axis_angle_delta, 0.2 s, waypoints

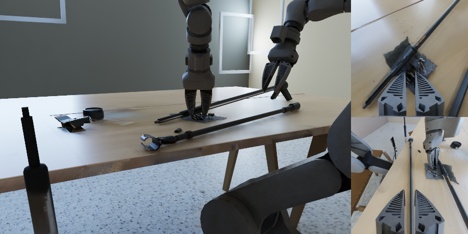R 395 -282 109, 2 58 -82, 100 -3 0, 34. L 561 -86 21, 26 -34 -90, -80 -60 0, 29. Camera -95 773 206, 65 -74 -18, -75 -66 0

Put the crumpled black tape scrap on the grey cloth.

right position: 0.0 0.0 0.0; gripper: 3.6
left position: 0.1 0.0 0.1; rotation: -0.28 -0.31 0.91 0.3; gripper: 2.9
